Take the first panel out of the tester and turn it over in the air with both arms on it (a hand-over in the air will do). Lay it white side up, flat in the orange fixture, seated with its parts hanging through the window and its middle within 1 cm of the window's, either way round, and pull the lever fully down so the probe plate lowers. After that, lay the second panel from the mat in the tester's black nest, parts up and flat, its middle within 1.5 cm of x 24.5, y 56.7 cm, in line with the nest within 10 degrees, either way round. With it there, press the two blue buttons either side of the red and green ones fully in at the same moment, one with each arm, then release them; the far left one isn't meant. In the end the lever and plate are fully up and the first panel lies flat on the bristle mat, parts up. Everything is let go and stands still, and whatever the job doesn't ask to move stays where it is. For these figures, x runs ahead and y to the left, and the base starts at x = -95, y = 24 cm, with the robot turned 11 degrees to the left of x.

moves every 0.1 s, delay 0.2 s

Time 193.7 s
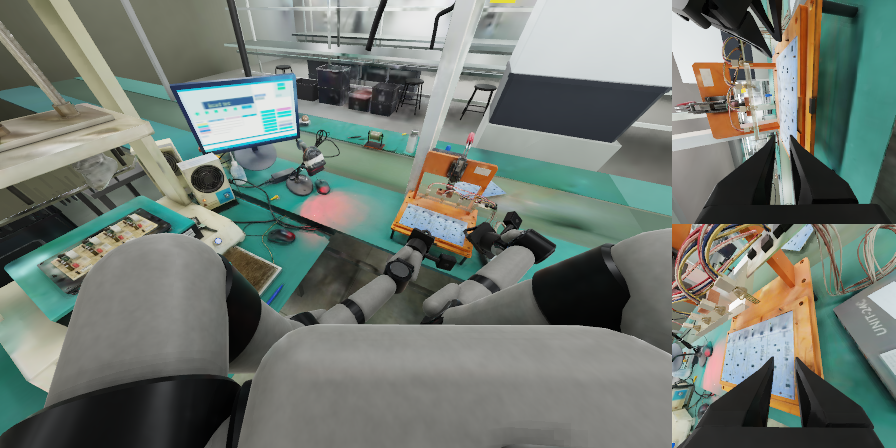C546 R613639372496557582569561461026e550600282 L576635370559524577483597482017e485602277

R499495503
R499495503
R499495503
R499495503
R499495502
R498495502
R500497502
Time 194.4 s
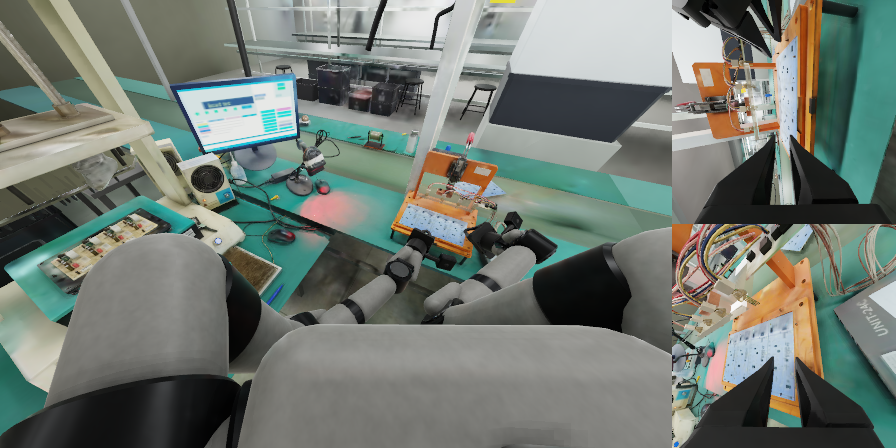C546 R613639373495556583568562461026e550600283 L576635370559524577483597482017e485602277

R500497501
R500496502
R500496502
R500496502
R500497502
R500497501
R500497501
R500498501
R500498501
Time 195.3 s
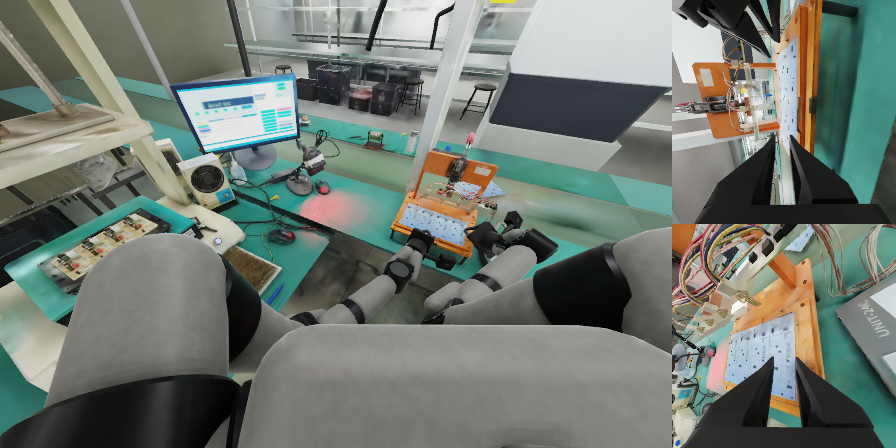C546 R613638373495556583568562462026e550600283 L576635370559524577483597482017e485602277

R500498501
R498499499498499495500
R496500498496498491500
R495501496494497485506
R497506491491498482506
R496508490490498481508
R496506491491498481505
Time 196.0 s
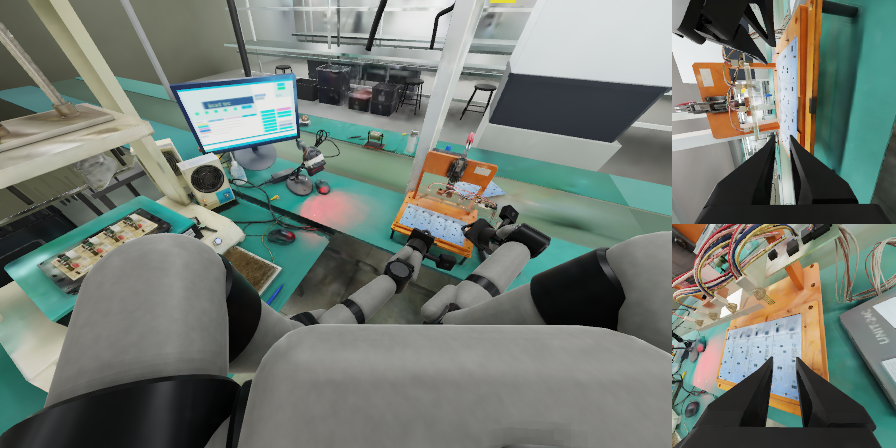C546 R611637373499560580578551463029e549602280 L576635370559524577483597482017e485602277

R496505491492498481506
R497506490491498480500
R500507491493499484500
R501506494495500489500
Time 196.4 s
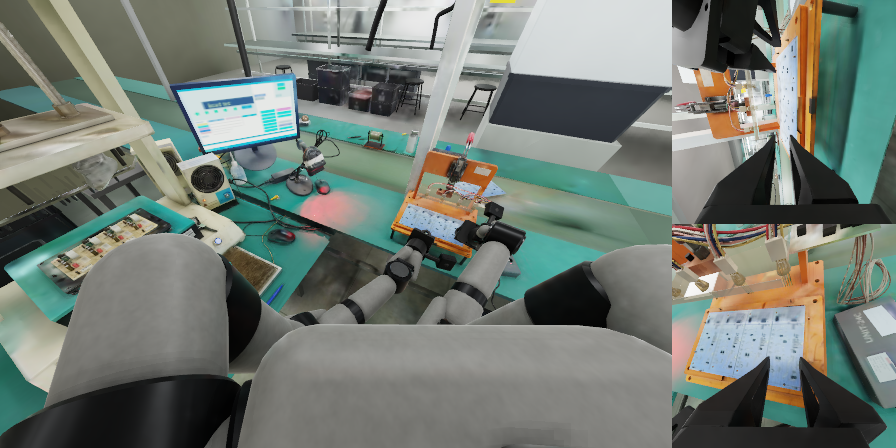C546 R607639372512567573589526462037e546605275 L576635370559524577483597482017e485602277

R503506495497501494500
R502506498
R502506499
R501508498
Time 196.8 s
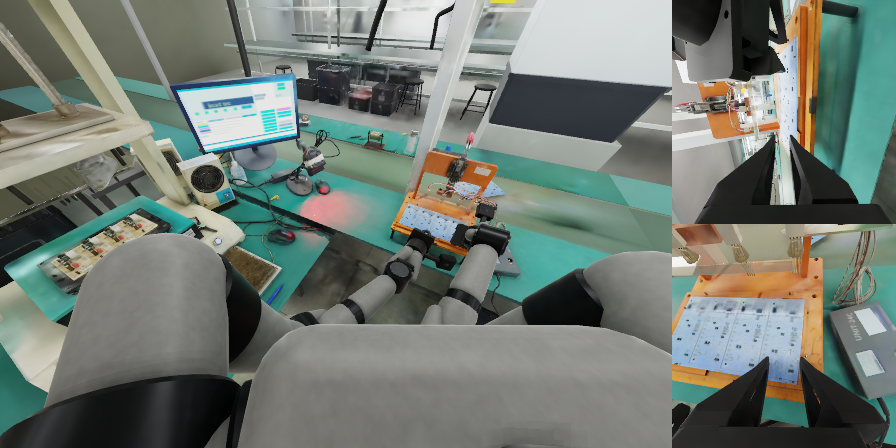C546 R606641370519569570591513462038e546607271 L576635370559524577483597482017e485602277

R499505499
R498503500
R497502500
R495502501
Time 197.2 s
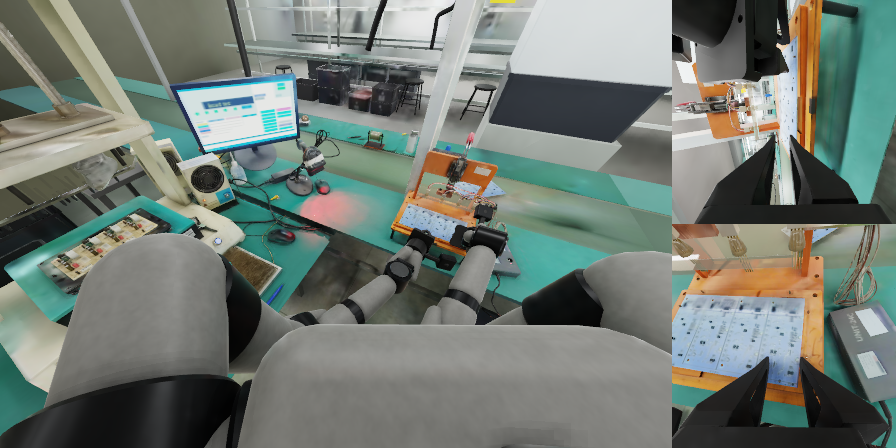C546 R606642371520569570592512462038e546607271 L576635370559524577483597482017e485602277

R494501503
R493501503
R493501503
R492501503
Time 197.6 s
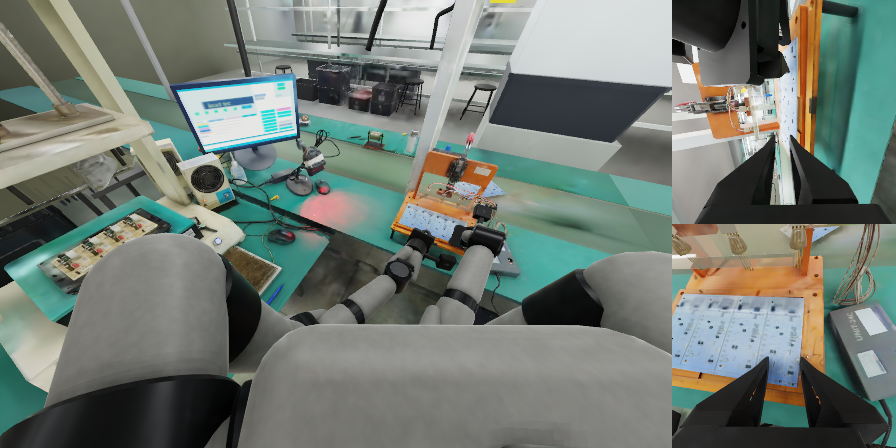C546 R606642371521569569591511461038e545607271 L576635370559524577483597482017e485602277

R493501503
R494501503
R495501502
R495501502
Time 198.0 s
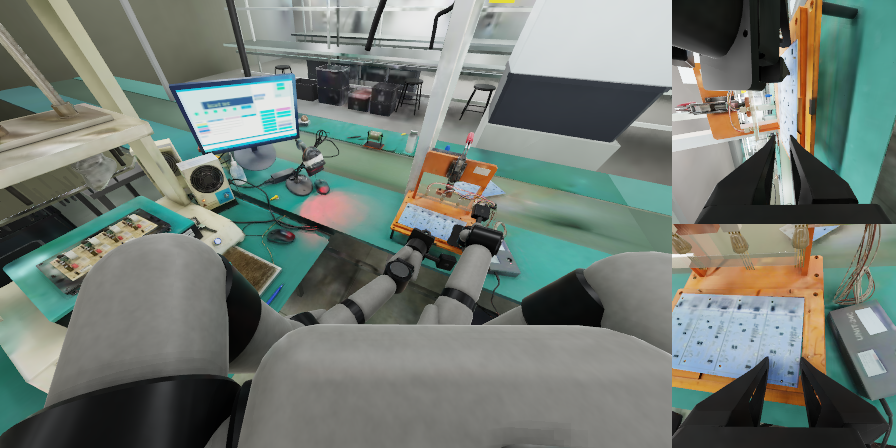C546 R605642371522569569591510461038e545607272 L576635370559524577483597482017e485602277

R495501501
R495501501
R495500502
R496501502
R496500502
R496501501
R496502501
R496501501
R496501501
R497501501501500503500
R498500501502500505500
R499499500504501509500
R501498500505501511500
R502497500506502514500
R503497500506503515500
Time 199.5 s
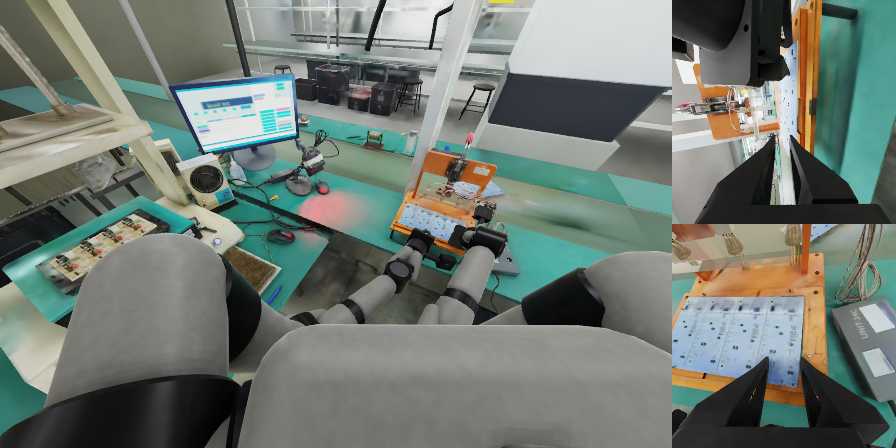C546 R605643371517568571590518461039e544606272 L576635370559524577483597482017e485602277

R503498500506503516500
R503498500506503516500
R502499499506503516500
R502500499506504516500
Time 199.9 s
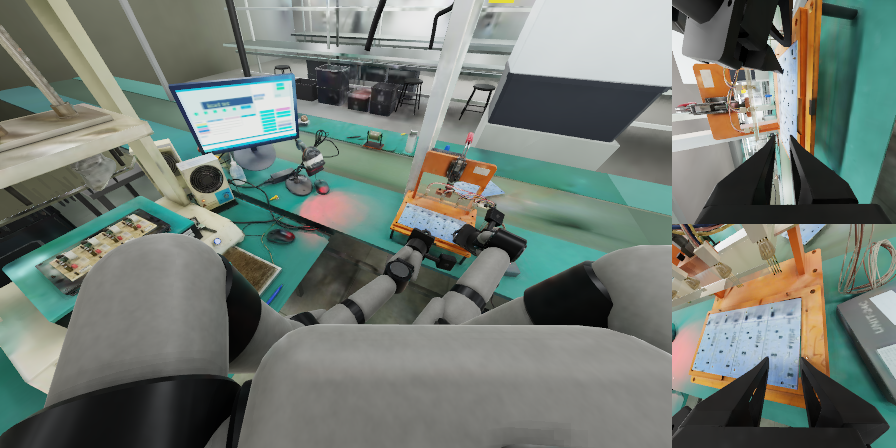C546 R607641371505564577583541461038e545604276 L576635370559524577483597482017e485602277

R502501499505503513500
R501502499503502510500
R500501499502501506500
R499502498
